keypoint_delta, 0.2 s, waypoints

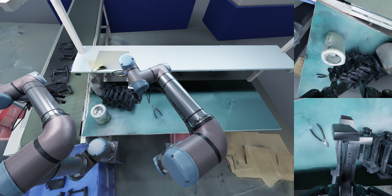R -52 677 539, 12 95 29, -99 9 13, 18. L -552 693 416, 65 71 28, -45 7 89, 45. Camera 1032, 2 85 53, 100 -2 0

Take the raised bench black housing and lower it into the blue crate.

R500500500482501502518498498 L554441527521487496511489482
